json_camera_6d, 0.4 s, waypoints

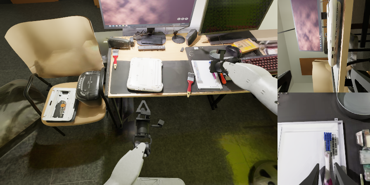R 477 -161 890, 4 -12 99, 100 5 -4, 23. L 23 73 718, 4 -86 51, -4 51 86, 89. Base. Camera 686, -1 -54 -84
{"right": {"position": [0.477, -0.161, 0.890], "rotation": [0.043, -0.991, -0.126, 0.998, 0.048, -0.036], "gripper": 0.023}, "left": {"position": [0.023, 0.073, 0.718], "rotation": [0.998, 0.059, 0.012, -0.041, 0.509, 0.860], "gripper": 0.089}, "base": [0.000, 0.000, 0.000]}

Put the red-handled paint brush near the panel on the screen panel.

{"right": {"position": [0.472, -0.182, 0.832], "rotation": [0.073, -0.987, -0.146, 0.995, 0.082, -0.059], "gripper": 0.023}, "left": {"position": [0.023, 0.073, 0.718], "rotation": [0.998, 0.059, 0.010, -0.039, 0.510, 0.859], "gripper": 0.090}, "base": [0.000, 0.000, 0.000]}
